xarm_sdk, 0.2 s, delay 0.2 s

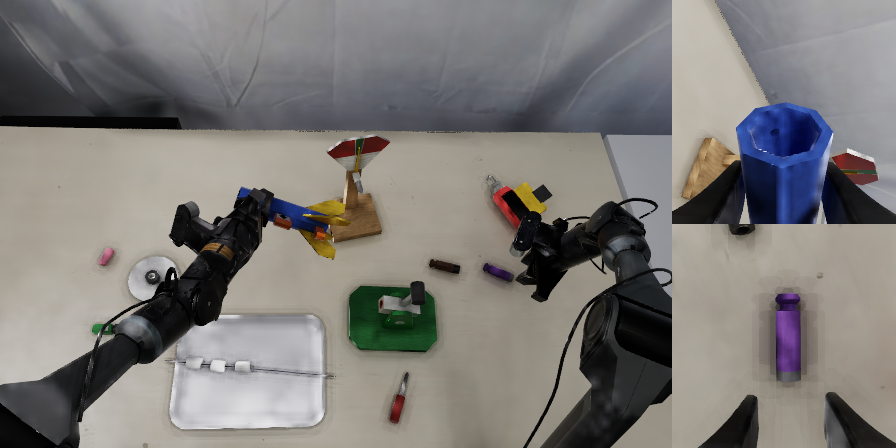R 377 -404 58, 11 23 -97, 90 -44 0, 34. L 417 79 217, 87 -34 -37, 25 -36 90, 39. Camera -4 -3 926, 48 -5 -88, -2 -100 4
right.set_servo_cartesian([376.8, -403.9, 58.3, -179.8, -15.0, 64.0])
right.set_gripper_position(293)
left.set_servo_cartesian([416.6, 79.5, 216.8, 112.4, -13.1, 63.5])
left.set_gripper_position(336)

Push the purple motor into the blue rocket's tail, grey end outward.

right.set_servo_cartesian([378.2, -399.1, 33.9, -179.7, -15.1, 63.5])
right.set_gripper_position(299)
left.set_servo_cartesian([416.6, 79.4, 216.9, 112.4, -13.1, 63.4])
left.set_gripper_position(0)
